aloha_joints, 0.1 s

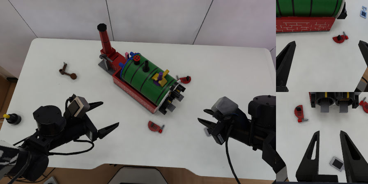R joints 13 92 -37 -5 25 -30, 299 -190 194, 49 54 -68, 78 -63 6, 32. L joints -22 108 -15 -66 -29 -1, 300 117 173, 53 -74 -41, -73 -64 22, 97. Camera 146 11 729, 39 1 -92, 4 -100 0
[-0.392, 1.879, -0.266, -1.144, -0.508, -0.015, 0.99, 0.227, 1.614, -0.648, -0.088, 0.440, -0.523, 0.33]

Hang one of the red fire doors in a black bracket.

[-0.275, 1.808, -0.265, -1.109, -0.613, 0.040, 1.00, 0.336, 1.667, -0.730, 0.016, 0.335, -0.607, 0.32]
